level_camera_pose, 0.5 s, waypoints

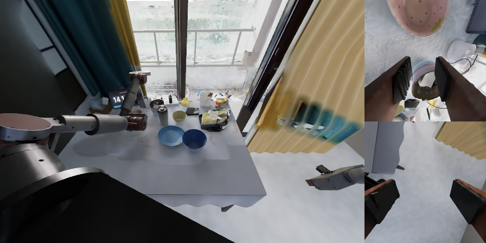R 617 599 214, 12 95 28, 95 -19 25, 72. L -321 615 811, -2 96 28, -32 -27 91, 30. Base. Head 23 45. Camera 766, -1 71 71, 100 1 0
R654650303512595528595481525072 L420654453498596528468473591030 B500500500 E500500

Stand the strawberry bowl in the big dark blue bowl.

R654650304512595528595481525072 L405665438493599511447487584030
